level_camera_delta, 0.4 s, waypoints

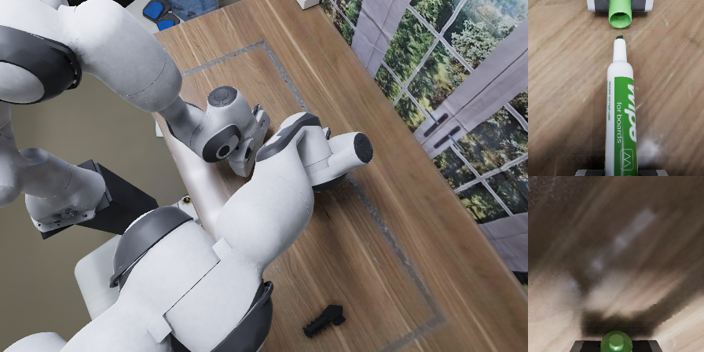R 95 837 301, -44 88 17, -35 1 -94, 15. L -19 841 344, 27 96 -10, -35 0 -94, 17. Camera 855, 0 95 30, 100 0 0

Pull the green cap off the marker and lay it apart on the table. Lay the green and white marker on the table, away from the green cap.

R530481468500500500492 L497478537500500500492
